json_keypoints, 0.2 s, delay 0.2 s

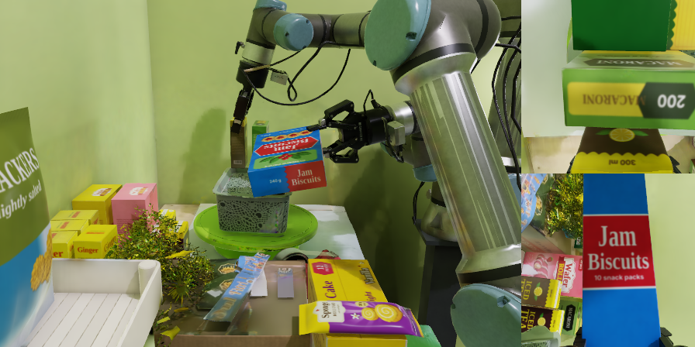R 387 -24 306, 92 33 -19, 16 13 98, 51. L 585 -220 297, 28 -3 -96, -4 100 -4, 59. Camera 388 923 503, 11 -95 -28, -99 -12 1
{"right": {"points": [276.4, -64.0, 329.7, 381.7, -29.2, 271.9, 392.8, -19.7, 341.0]}, "left": {"points": [551.4, -216.1, 411.8, 583.9, -180.7, 295.0, 586.7, -259.4, 298.5]}}

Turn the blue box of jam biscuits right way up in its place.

{"right": {"points": [276.4, -64.0, 329.6, 381.8, -29.2, 272.0, 392.8, -19.7, 340.6]}, "left": {"points": [550.8, -220.5, 379.6, 582.9, -174.3, 262.4, 586.5, -274.5, 266.8]}}
